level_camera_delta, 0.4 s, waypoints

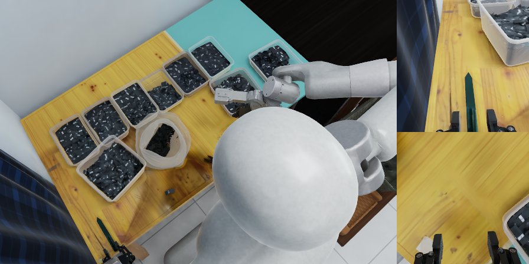R 126 1047 486, -39 92 5, 8 -2 100, 48. L -251 1066 81, -53 41 74, 81 0 59, 29. Camera 1137, 0 92 40, 100 0 0

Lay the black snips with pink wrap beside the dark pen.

R439522389495541492501 L500500500500500500501
